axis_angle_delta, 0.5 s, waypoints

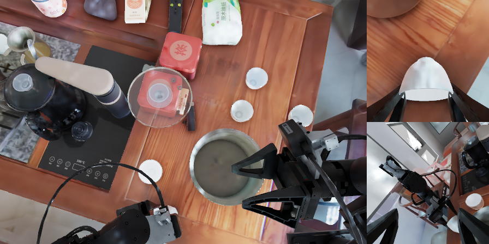R 163 -63 232, -1 100 -1, 70 0 -71, 73. L 94 93 31, 14 -53 -83, -97 -26 0, 53. Camera 173 38 630, 24 -2 -97, -6 -100 1

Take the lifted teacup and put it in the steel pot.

right position: 0.0 0.0 0.0; gripper: 7.2
left position: 0.1 -0.1 2.0; rotation: -0.67 -0.38 -0.64 1.5; gripper: 4.7
